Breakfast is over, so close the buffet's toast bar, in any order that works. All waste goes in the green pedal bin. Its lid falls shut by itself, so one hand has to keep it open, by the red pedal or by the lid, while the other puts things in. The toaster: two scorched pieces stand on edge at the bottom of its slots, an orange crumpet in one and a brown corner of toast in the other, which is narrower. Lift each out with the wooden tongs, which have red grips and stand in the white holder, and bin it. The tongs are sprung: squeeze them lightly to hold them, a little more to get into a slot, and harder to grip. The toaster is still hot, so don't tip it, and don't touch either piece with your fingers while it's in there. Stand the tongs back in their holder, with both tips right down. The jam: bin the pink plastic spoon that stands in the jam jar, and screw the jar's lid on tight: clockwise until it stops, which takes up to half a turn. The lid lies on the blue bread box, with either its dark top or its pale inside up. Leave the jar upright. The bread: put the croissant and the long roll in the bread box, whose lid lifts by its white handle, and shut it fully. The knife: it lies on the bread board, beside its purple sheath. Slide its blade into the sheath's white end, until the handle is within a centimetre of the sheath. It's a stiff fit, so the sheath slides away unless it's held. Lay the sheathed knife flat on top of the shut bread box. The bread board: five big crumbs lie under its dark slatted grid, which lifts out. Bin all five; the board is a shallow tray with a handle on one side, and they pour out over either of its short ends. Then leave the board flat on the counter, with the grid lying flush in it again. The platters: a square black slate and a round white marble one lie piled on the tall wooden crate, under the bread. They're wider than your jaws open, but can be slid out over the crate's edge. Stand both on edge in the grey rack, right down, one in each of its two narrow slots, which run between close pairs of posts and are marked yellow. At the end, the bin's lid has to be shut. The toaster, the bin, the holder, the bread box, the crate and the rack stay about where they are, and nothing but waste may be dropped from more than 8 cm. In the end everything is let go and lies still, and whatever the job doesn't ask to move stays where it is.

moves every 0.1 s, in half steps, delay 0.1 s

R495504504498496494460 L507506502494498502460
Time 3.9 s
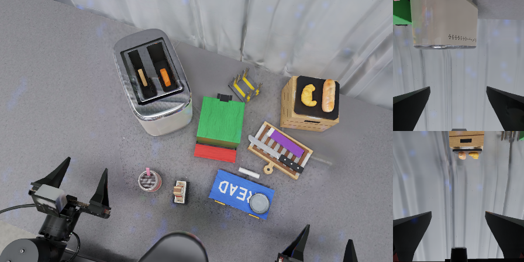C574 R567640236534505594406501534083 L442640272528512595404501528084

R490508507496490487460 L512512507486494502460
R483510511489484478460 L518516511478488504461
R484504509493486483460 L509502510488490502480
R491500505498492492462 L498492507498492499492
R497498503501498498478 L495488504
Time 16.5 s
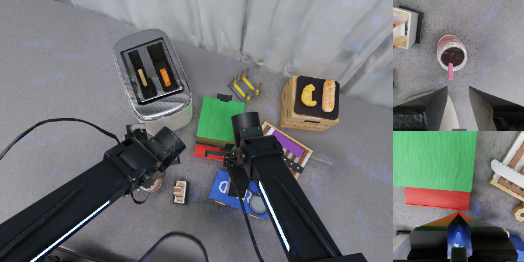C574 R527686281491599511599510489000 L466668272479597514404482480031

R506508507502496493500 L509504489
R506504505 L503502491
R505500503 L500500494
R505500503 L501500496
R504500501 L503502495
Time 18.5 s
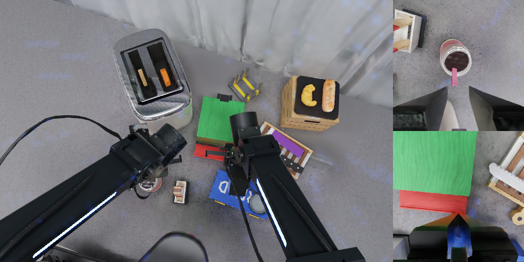C574 R528687282494599512599507491000 L467672272481598508404483480031

L498530507
L500518506
L502508506
L501502504502502499470
L501502502500502500470
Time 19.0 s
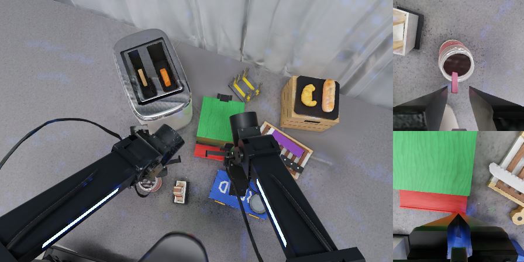C574 R528687282494599512599507491000 L466676272481598508403483481023

L501502502500500500484
L501500502500500500493
L501500504502500499493
L501500504502502499493
R501518502 L503482512
R499536502 L503464518
R500540500 L503440524
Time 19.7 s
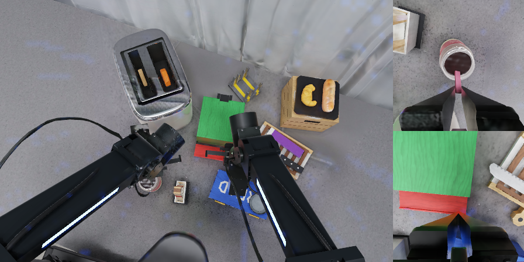C574 R527689283494599512599507491000 L467675273482598508403484481008

R502534499 L501428525
R501518502 L498450515
R502514499 L497456509
R501514498 L497450511
R501516498 L498446515
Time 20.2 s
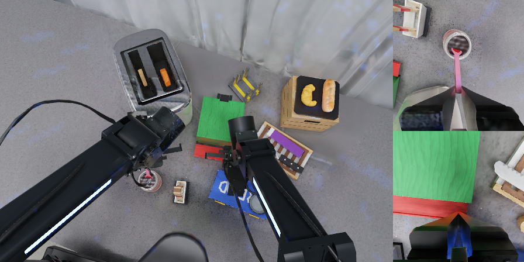C574 R527694282494599512599507491000 L468662278482598509403484481008

R501516498 L497456509
R501514498 L497474505
R503516495 L497480505
R503518495 L498480507
R503520495 L498478509
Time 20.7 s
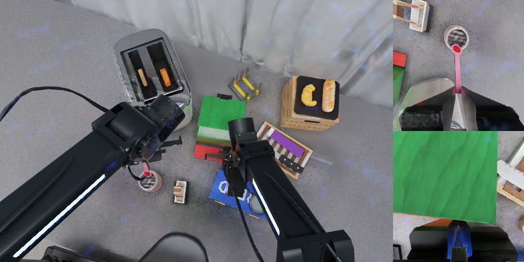C574 R527696282494599513599507491000 L468654279482598509403484481008

R502520493 L498482507
R502516493 L497486505
R504518493 L497492505
R503522491 L497496503
R503526489 L497500503
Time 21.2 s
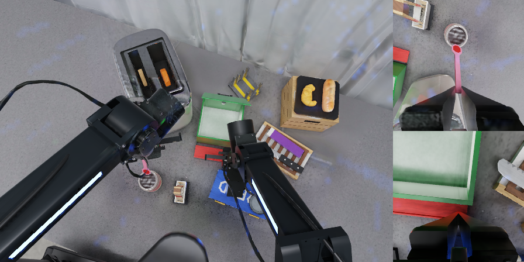C574 R527698282494599513599507492000 L468651280482598509403484481008

R503520489 L499500504
R503518491 L499500504
R503518491 L499498504
R503518491 L499498504
R503518491 L499498504
R503518491
R503518491
R503516491
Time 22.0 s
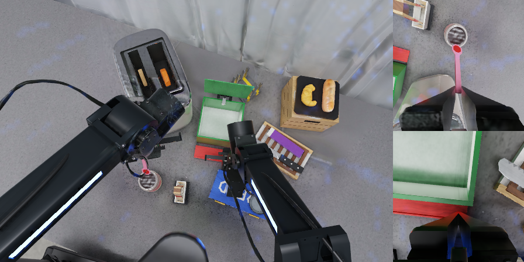C574 R527698282494599514599507492000 L468651280482598509403484481008

R503518491
R503518491
R503518491
R503516491
R503518491
R503518491 L506496505498494494493
R503518491 L513490509497488490493
R503518491 L524482512492478481493
R503516491 L531478512491472476493
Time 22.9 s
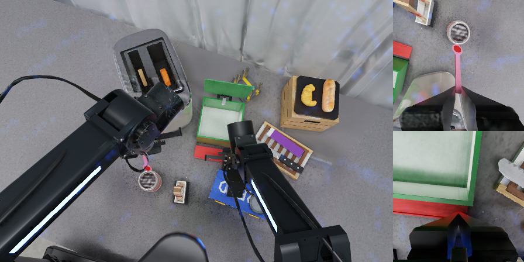C574 R527698282494599514599507492000 L470649282485599508404487477008

R503518491 L533478513490468472493
R503518491 L538480514490466472493
R503518491 L540482515490466472493
R503518491 L541482517489466470493
R503518491 L541484517489466470493
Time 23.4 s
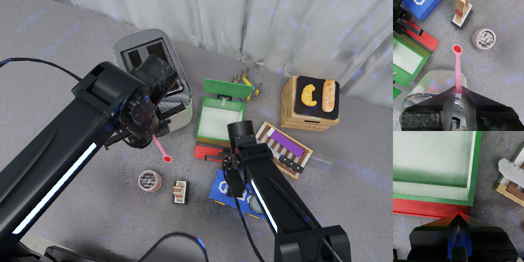C574 R527698282494599514599507492000 L477644288504600501411504454008

R503516491 L543486518489468470493
R503518491 L546490520490468472493
R503518491 L547494524491468469493
R503518491 L550498527491466469493
R503518491 L553500530493466469493
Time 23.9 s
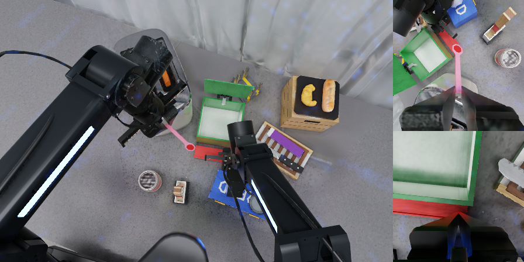C574 R527698282494599514599507492000 L486642293525597498428517432008

R503518491 L553508532493468469493
R503518491 L554514534493468469493
R503516491 L552526535493468469493
R503518491 L549530531493468469493
R503518491 L536520523496478478493
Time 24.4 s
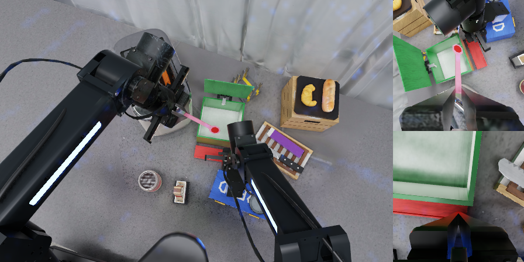C574 R527698282494599514599507492000 L497646300545589503453527416008

R503518491 L527518519497484482493
R503516491 L524522516497486484493
R503518491 L522526512497486484493
R503518491 L520520513498488486493
R503518491 L517514509498492486493
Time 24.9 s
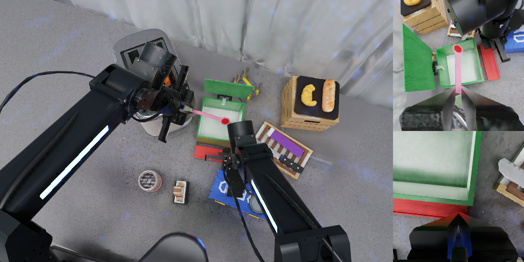C574 R527698282494599514599507492000 L501652304554584509468530410008

R503518491 L514506506497496490493
R503518491 L511508503498496492493
R503518491 L511510503498496492493
R503518491 L514512504497496490493
R503518491 L514512504497496490493
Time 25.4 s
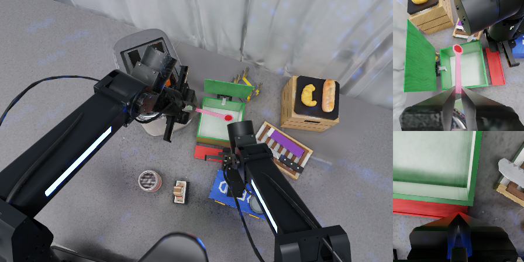C574 R527698282494599514599507492000 L503654306557581511474530408008

R503518491 L511510503498496492493
R503518491 L508506500498498494523
R503516491 L508504498499500496523
R503518491 L507504496499502496517
R503518491 L507504496
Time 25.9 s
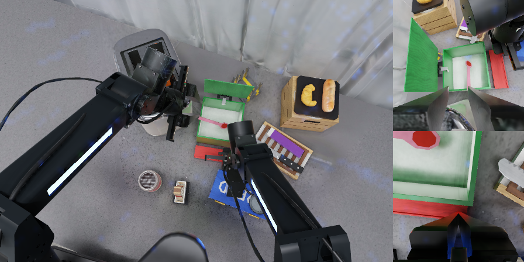C574 R527698282494599514599507492000 L504655307559580513478531407029

R503518491 L507506496
R503518491 L507506496
R503518491 L507504496
R503518491 L507504496
R503518491 L507506496
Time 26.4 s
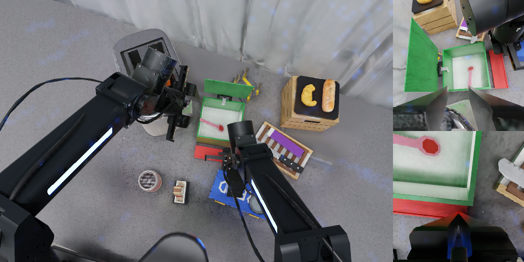C574 R527698282494599514599507492000 L504655307559580513478531407030

R503516491 L507506496
R503518491 L507506496
R503518491 L507504496
R503518491 L507504496
R503518491 L507504496
R503518491 L507504496
R503518491 L507506496
R503518491 L507504496
R503518491 L507504496
R503518491 L507504496
R503518491 L507504496
R503518491 L509484495
R503518491 L511462495496504495500
R503518491 L508444491508508493500
R503518491 L501436489521512494500
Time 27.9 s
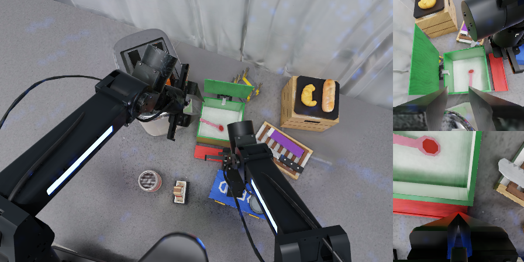C574 R527698282494599514599507492000 L505652306561579511477531408030

R502508493 L498448486532516495500
R503500495 L499464490538518493500
R503494495 L499476490539518492500
R501486498 L502474491541518492500
R502480499 L502472491541520492500
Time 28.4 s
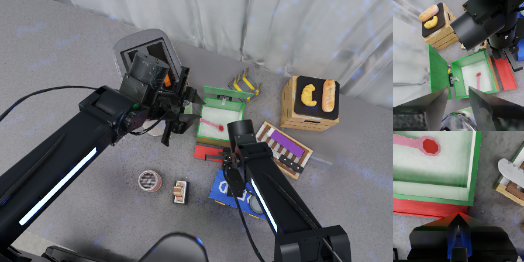C574 R527698282494599513599507492000 L505645303567571520468552421030

R501478502 L501474489541520492500
R501474504 L500476487541520492500
R501474504 L502476487543520491500
R504456501 L502476487543520491540
R508438493502502499500 L502476485543518491540
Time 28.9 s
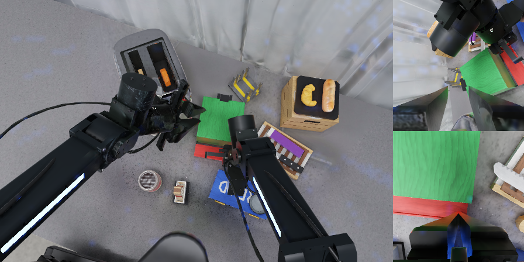C574 R527692282495599512599506491000 L505644299575560528462574444037

R527440477509506495500 L502478487539516492530
R545456462514510492500 L503478489537516491510
R551472460514512492500 L503480491531514493500
R547476461519512492540 L501480489529512493500
R545478455521512492540 L499480490529512493500
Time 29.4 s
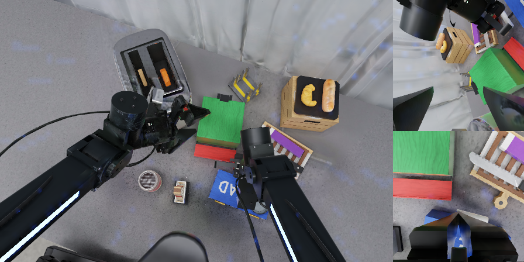C574 R535682274500598519599503487005 L505643295582549531460586468073

R548478450522514491540 L501482489531512493500
R532484476517510495540 L501482496524508495500
R523488472520510496530 L501480496524508495500
R522492454524510495515 L500482492525510494500
R529490437525512493500 L498484488529512493500
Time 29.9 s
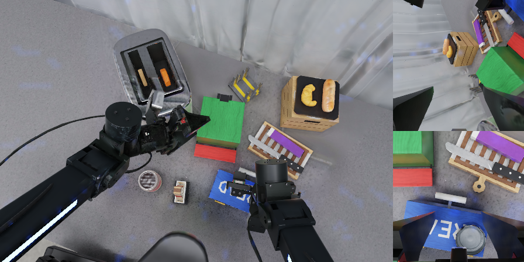C574 R542679263506594532598500481072 L505643292586541531462591485073

R518492440531512491500 L500484485533514492500
R506494442535514492500 L499482484537516491500
R499494461528510496500 L501482489531512491500
R495496483524510497500 L500482487533514490500
R488500489522508498500 L499486484537516491500
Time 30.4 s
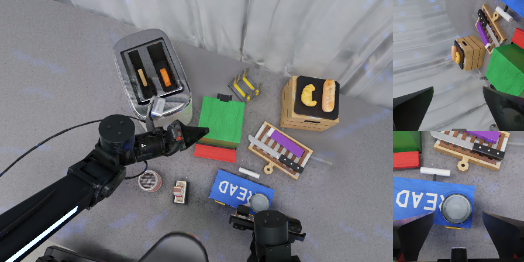C574 R545679247515586549597498474073 L504643288591530529466594508073

R492498494516506499500 L498490478541518492500
R499492504511506501500 L499490477543518489500
R501490510507504502500 L499490477543518489500
R500494506 L499490477543520489500
R500494506 L499490477543520489500
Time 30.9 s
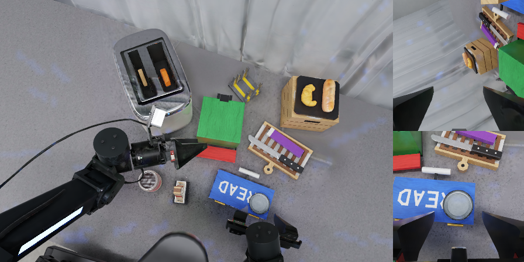C574 R543679245518582554596498471073 L504644282596517522476590537073

R500494506 L498492478541516490500
R500494506 L499490484531512493500
R500494506 L499490490525510494500
R500494506 L499494490524508495500
R499496504 L498498488524508495500
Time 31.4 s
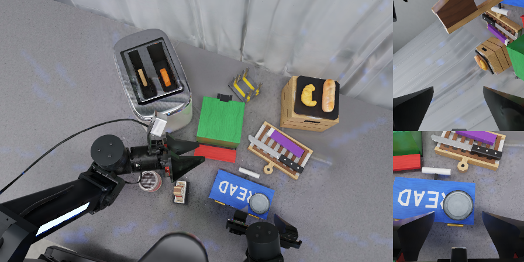C574 R543679245518582554596499471073 L504645278599508513486580558073

R499496504 L498494488521508494500
L499494490519508494500
L497494490519508494500
L498494494513504496500
L499492498510502497500
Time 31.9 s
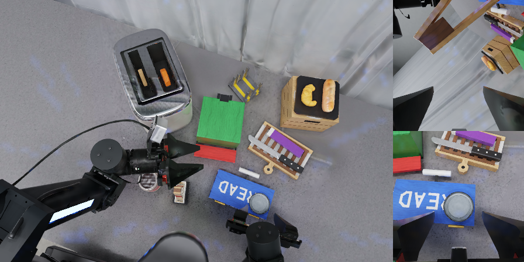C574 R543679246517582555596499471073 L504646275600504507492573568073

L501492502
L501494502
L499492502
L499492502
L499492502
L501490502
L501492502
L501492502
L501492502
L501492502
L501492502
R502514508 L501492502
R506524513 L501492502
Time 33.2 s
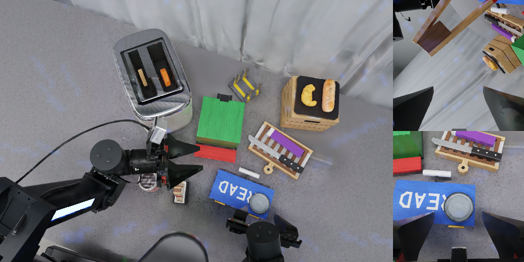C574 R544679246518582555595499470073 L504646275600503507493572569073

R503518512 L501492502
R502516508 L501492502
R502520506 L501496502
R502520506
R501514504
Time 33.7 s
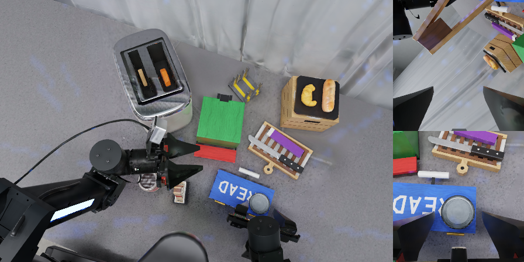C574 R545683249518581555595500469073 L504645275600503507494571570073

R501514504
R501516502
R501516502
R502514501
R502510499
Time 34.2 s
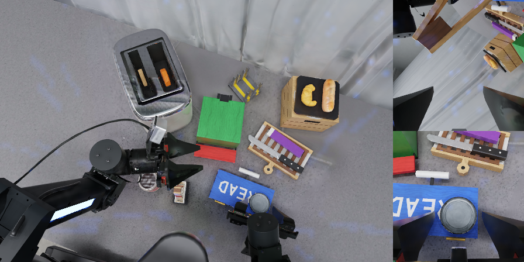C574 R545686250518581556595500469073 L504645275600502507494571570073

R499506498
R499504496498498499460
R499504496498498499460
R499504496498498499460
R499504496498498499460
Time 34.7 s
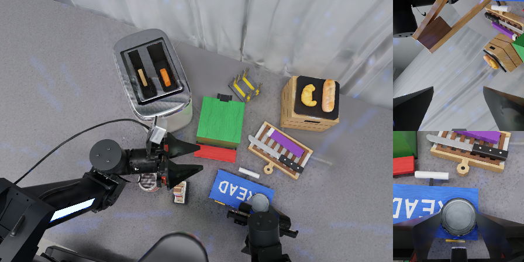C574 R545687250518581556595500469053 L504645275600502507494571570073

R500506494498498499460
R501504496498498499460
R499504496
R499504496
R501504496
R501504496
R499504496
R499504496
R501504496
R500504494
R498504494
R501504496
R501504496
R498504494
R501504496
R501482496
R499460496
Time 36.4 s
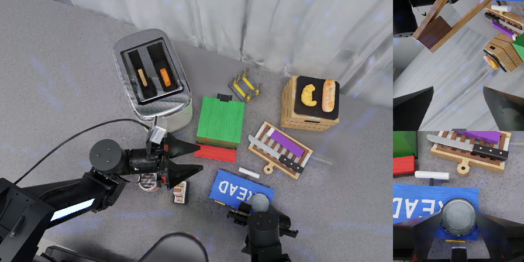C574 R545686250518581556595500470053 L504645275600502507494571570073

R494438500495502510490
R489432499489504520490
R485444500486506531490
R482462501484506536490
R476474503482506539490
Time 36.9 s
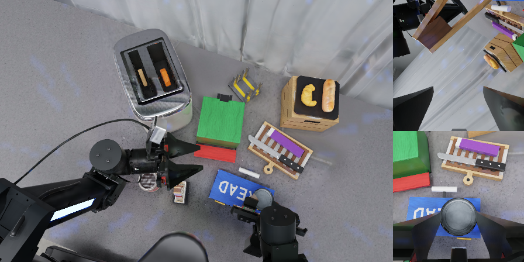C574 R543671253508584553594512467053 L504645275600502507494571570073

R472472510485506540490
R470476511485508540490
R470476513487508541490
R469478515487508541490
R468480518485508542490
